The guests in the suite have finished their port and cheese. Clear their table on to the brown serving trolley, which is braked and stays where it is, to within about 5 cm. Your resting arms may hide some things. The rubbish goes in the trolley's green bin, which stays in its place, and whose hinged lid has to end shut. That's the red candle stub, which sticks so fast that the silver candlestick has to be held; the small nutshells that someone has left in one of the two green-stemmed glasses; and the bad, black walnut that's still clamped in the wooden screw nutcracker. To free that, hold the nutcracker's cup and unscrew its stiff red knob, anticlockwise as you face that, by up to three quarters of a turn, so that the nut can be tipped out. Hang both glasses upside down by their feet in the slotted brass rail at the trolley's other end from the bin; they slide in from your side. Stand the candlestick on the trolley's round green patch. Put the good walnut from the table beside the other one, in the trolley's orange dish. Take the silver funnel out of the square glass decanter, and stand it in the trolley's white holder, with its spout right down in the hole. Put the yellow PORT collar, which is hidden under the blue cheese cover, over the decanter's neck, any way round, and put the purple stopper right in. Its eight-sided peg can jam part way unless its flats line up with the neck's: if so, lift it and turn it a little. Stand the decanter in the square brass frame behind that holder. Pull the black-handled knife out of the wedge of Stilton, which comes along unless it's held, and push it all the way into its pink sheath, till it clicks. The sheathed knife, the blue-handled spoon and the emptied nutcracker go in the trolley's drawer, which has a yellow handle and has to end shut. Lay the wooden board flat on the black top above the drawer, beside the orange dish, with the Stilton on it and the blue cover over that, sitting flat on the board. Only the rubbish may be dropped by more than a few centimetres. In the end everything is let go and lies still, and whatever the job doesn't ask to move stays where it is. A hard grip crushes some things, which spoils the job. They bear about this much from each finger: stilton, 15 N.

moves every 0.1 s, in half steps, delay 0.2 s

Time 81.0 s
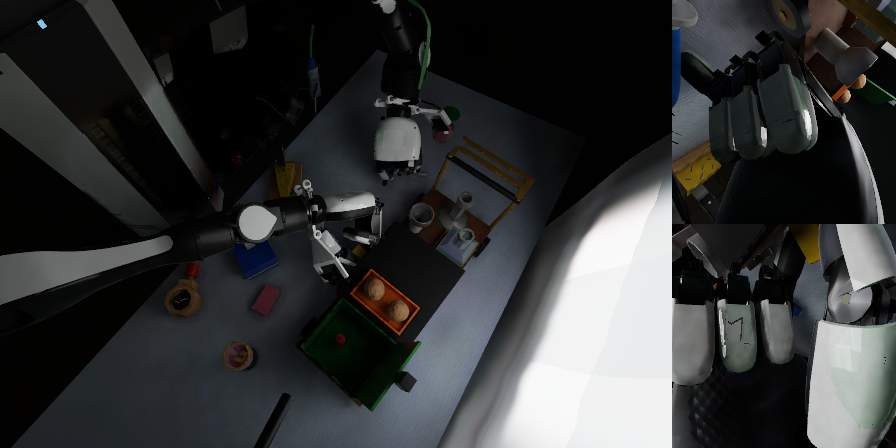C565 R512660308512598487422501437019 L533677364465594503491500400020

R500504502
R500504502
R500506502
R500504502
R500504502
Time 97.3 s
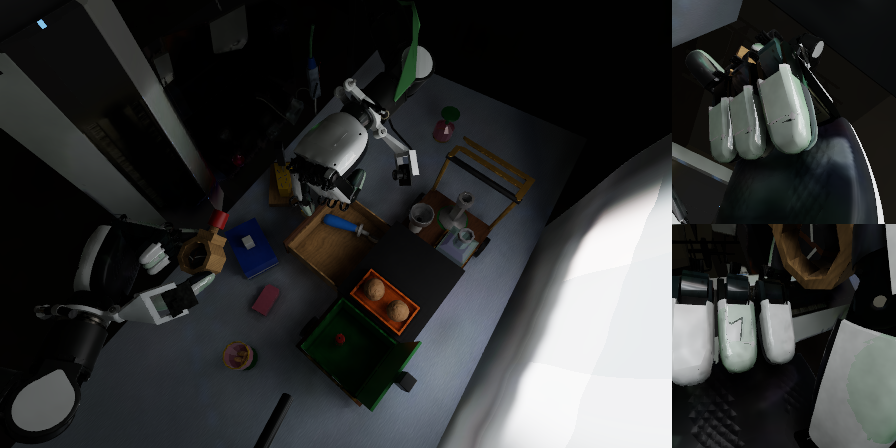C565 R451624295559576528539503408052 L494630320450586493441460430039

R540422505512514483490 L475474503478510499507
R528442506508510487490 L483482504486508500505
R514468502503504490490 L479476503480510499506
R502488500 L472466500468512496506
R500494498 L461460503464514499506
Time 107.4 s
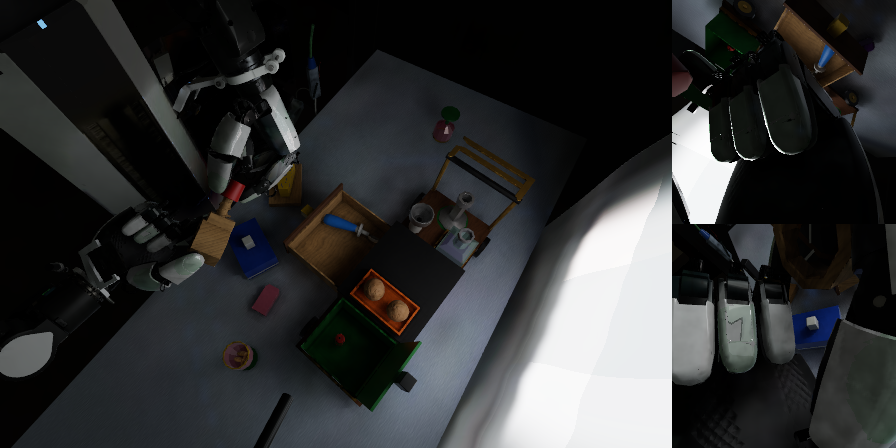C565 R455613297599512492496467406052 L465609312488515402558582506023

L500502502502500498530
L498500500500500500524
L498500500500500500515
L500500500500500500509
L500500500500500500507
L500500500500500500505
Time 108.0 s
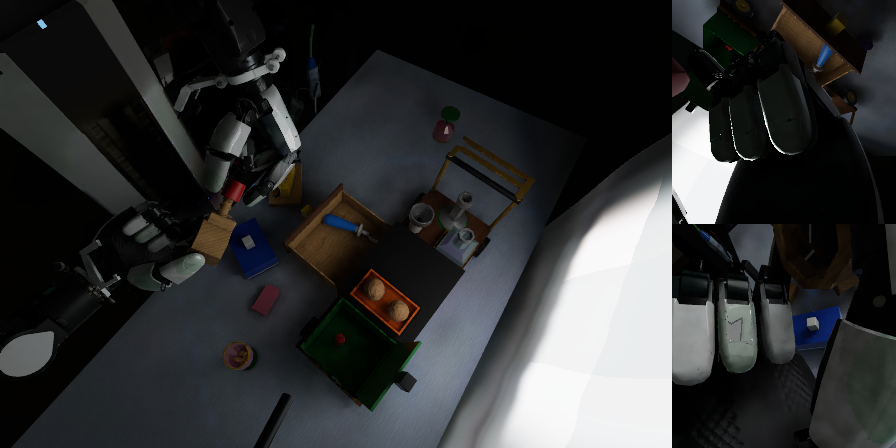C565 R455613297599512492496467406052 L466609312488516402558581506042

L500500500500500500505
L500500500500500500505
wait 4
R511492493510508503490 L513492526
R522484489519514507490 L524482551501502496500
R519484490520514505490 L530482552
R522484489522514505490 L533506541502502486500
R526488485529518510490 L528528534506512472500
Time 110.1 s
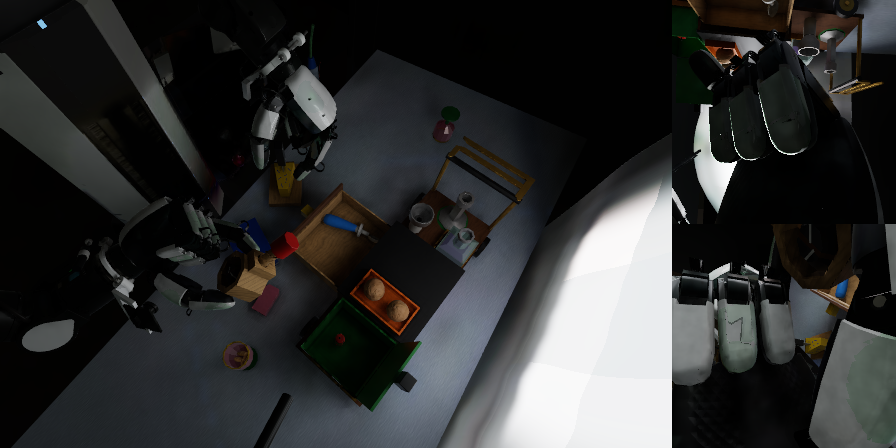C565 R470611282584546471457524413052 L480625332473545415592537490044

R530508484533516508490 L528530536514520470500
R532508486533516506490 L529530538516522470500
R533508494533516506490 L529528540518522470500
R534508502535516507490 L531524538518520470500
R535508509535514507490 L531522538518522470500
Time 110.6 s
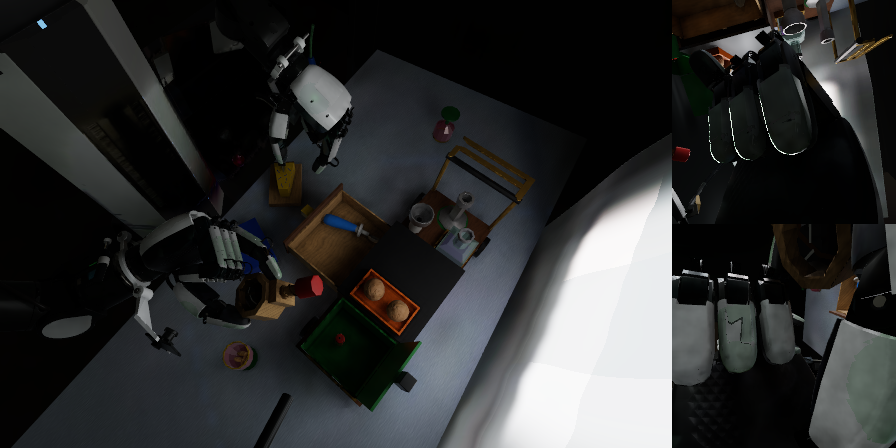C565 R476614276575560473441543431052 L487631340472562427596513475044

R537506511535512507490 L532520536520522472500
R537506511535512507490 L535518539520522472500
R535506509536514505490 L538516537520522472500
R535506509536512505490 L539516539522522473500
R535506511536512505490 L538514537522522471500
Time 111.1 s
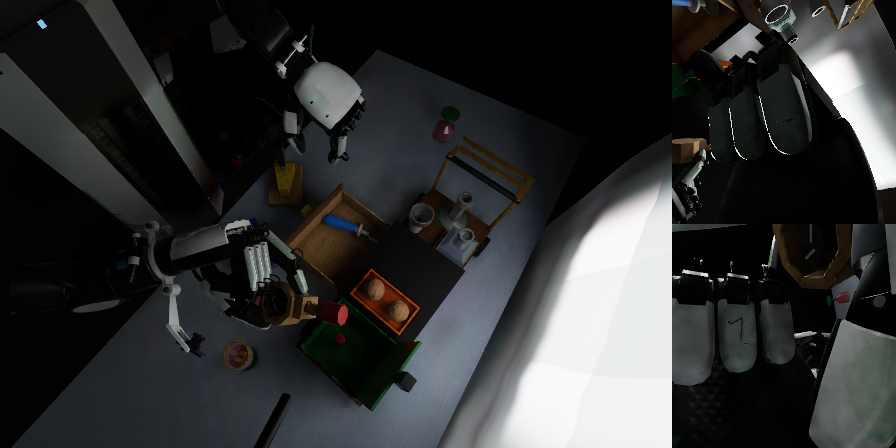C565 R484618275567572483429555456052 L495635348477578442590494456044

R535506509536512505490 L540510537520522470500
R535506507536512505490 L540510537522522473500
R534506504536512505490 L541508540524522473500
R534506502536512505490 L542506538522522473500
R534506502536512505490 L542504538522522473500
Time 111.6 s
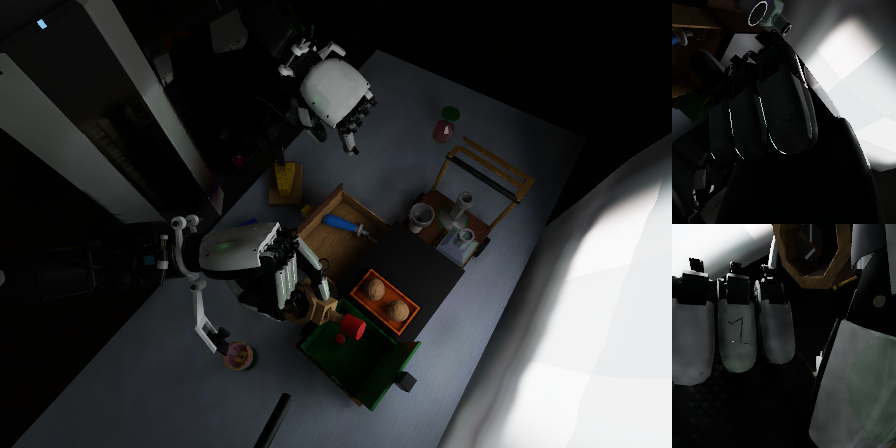C565 R490622277560580500421559484052 L503638355488591461576483437044

R534506502536512505490 L544504538524522473500
R534506504536512505490 L544502536523524475500
R534504504536512505490 L544500536523524475500
R534504504536512505490 L548498536526524473500
R534504502536512503490 L548496536525522475500
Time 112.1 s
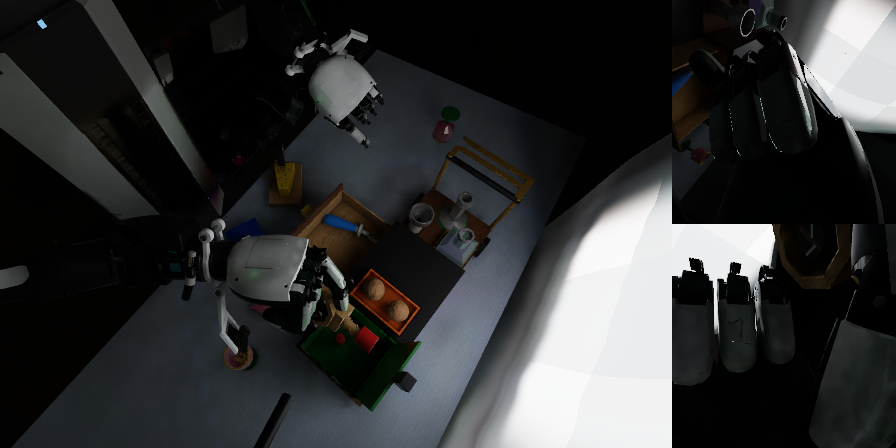C565 R496627276556581518417554512052 L512638362502598478556481419044

R532506502536512503490 L546494534523524475500
R530506502536512505490 L546492534523524475500
R532504502533512506490 L548490534523524475500
R532500502530512504490 L545490530521522479500
R526496501520508501490 L535492523516514484500
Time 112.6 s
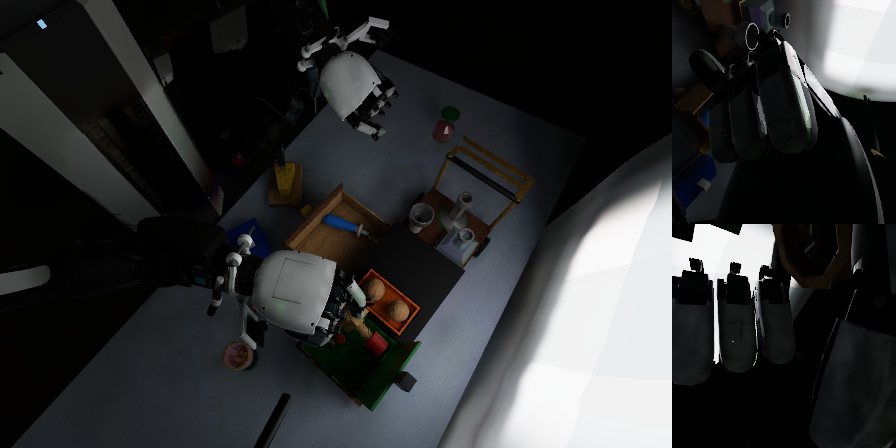C565 R502630276554576537417541538052 L521637370519598495534489407044

R520494503518506498490 L528492518514512488500
R516494502518506498490 L523492513511512489500
R514494500516504498490 L523492513511510489500
R512492498512504498490 L521494513509508491500
R512494498510504499490 L517494510507508493500
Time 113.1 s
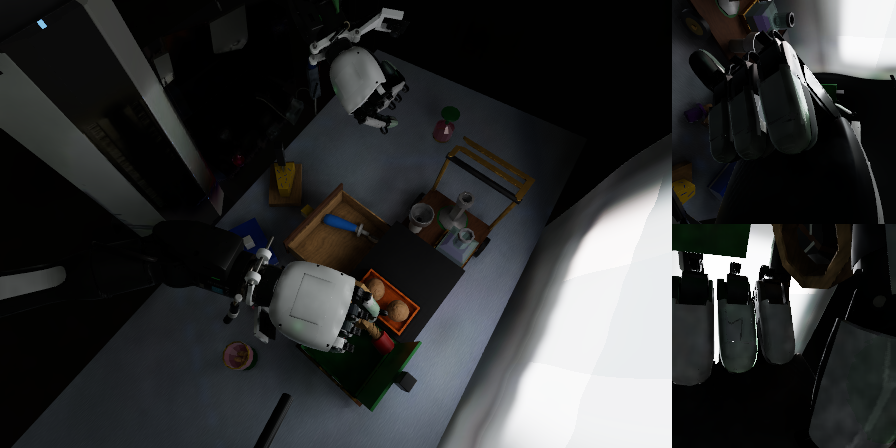C565 R505631277556570545419533549052 L528636373529596503522496403044

R510494499508502499490 L513496508507506495500
R512490500517504496490 L507496505
R516490500527508495490 L504498502
R514490498523508495490
R511490495509504495490
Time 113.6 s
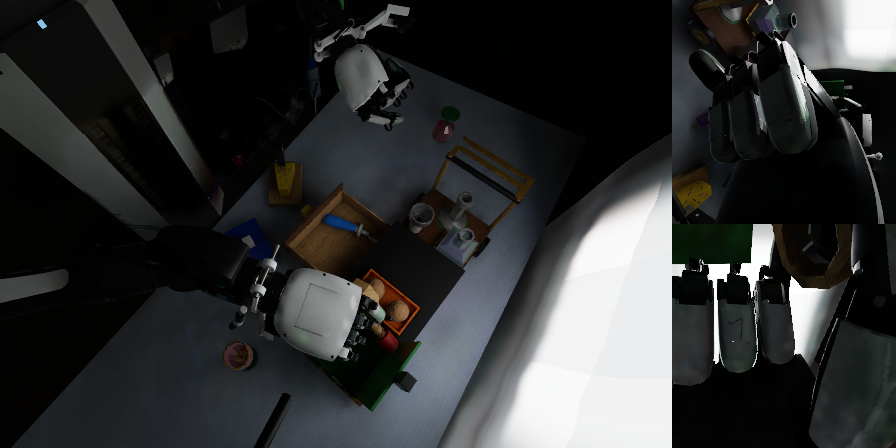C565 R507631277558562552421526556052 L530635375533594506518500402044

R506492499
R504496501
R502496500
R502496498
R502496498
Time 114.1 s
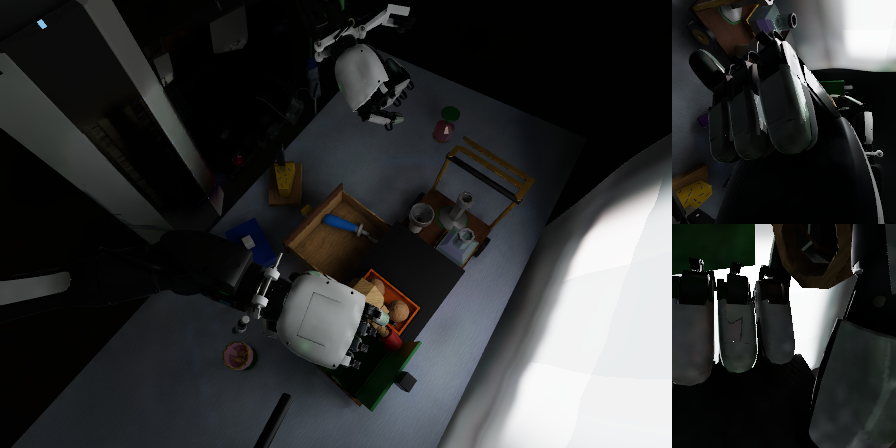C565 R508630277560560553423525559052 L530635375533594506518500402044

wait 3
R500500498511500491490
R499502496520500484490
R491514491520500484490
R486522482518502486490
R484522480518502484490
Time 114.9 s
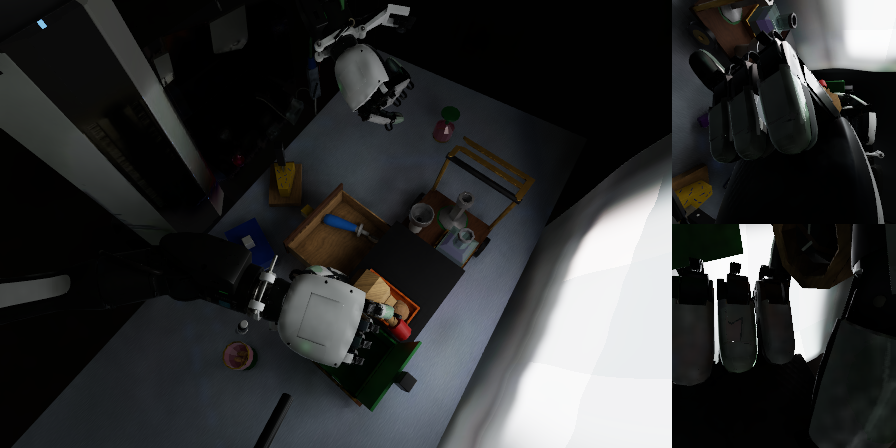C565 R510627279565544562425526561052 L530635375533594506518500402044

R486522482520502484490
R486524480520502484490
R486524480522502483490
R488524480523504481490
R488526482523504481490
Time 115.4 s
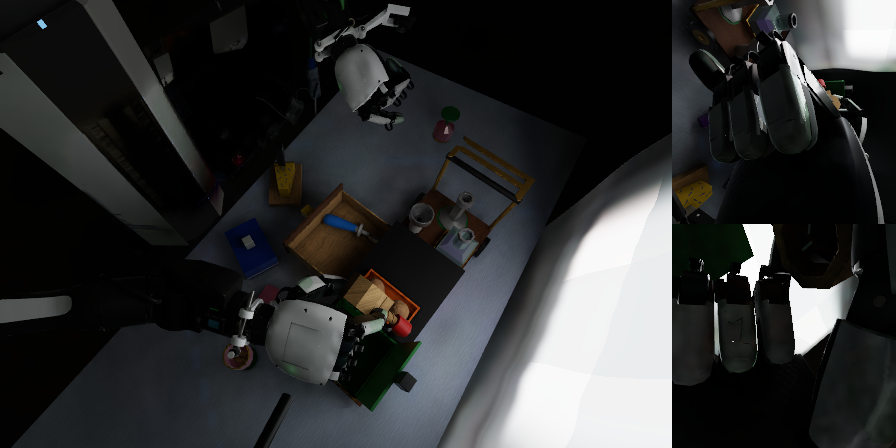C565 R509629278570518569429525566052 L530635375533594506518500402044

R490524485523502481490
R493526493523500481490
R495528493523502481490
R495528493525502481490
R492528497525500479490
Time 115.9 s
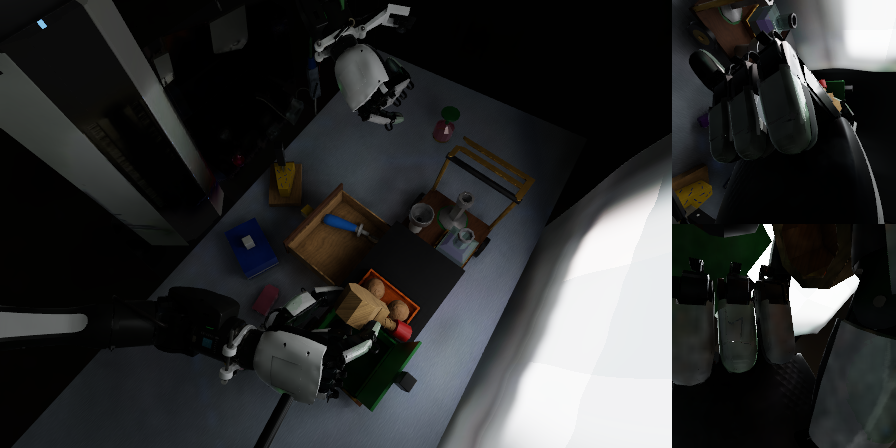C565 R507630274572488568435523572052 L530635375533594506518500402044

R492528497525500479490
R496524499513502490490
R498520502
R498510504
hold
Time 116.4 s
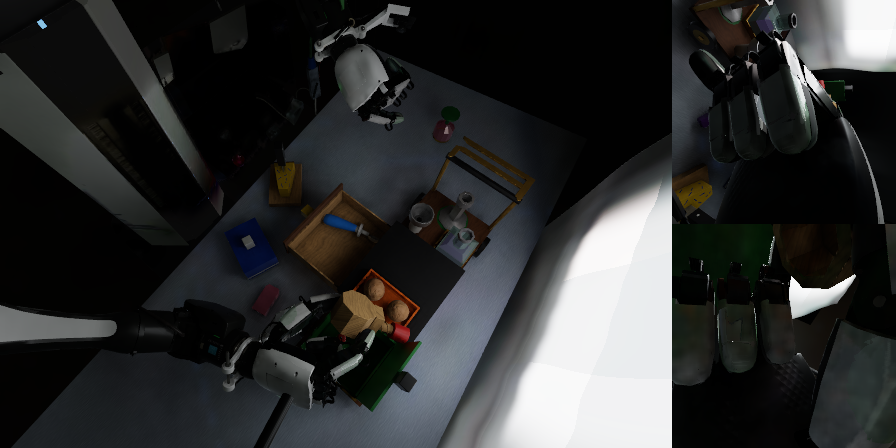C565 R506635273570469565438519576052 L530635375533594506518500402044

hold
hold
hold
hold
hold
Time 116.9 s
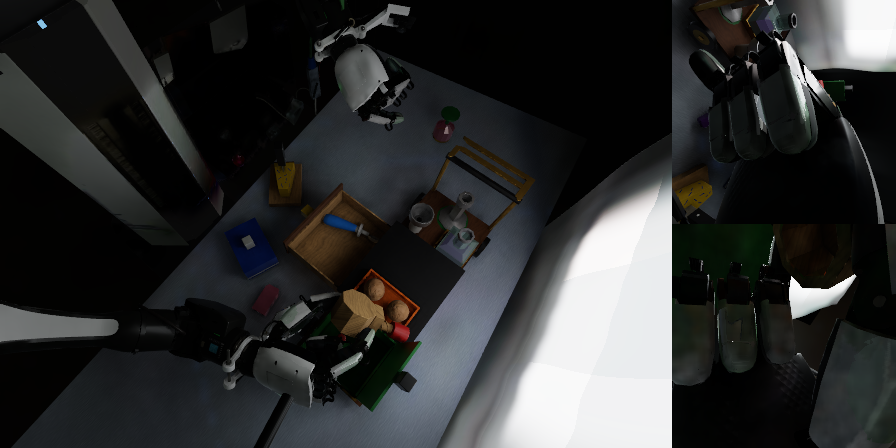C565 R506634273569469565438520576052 L530635375533594506518500402044

R494488515488492502490
R488476531473484507490
R485470538468480510490
R488460527469482508490
R494466517467482508490
R498472514465482508490
R502478512465484506490
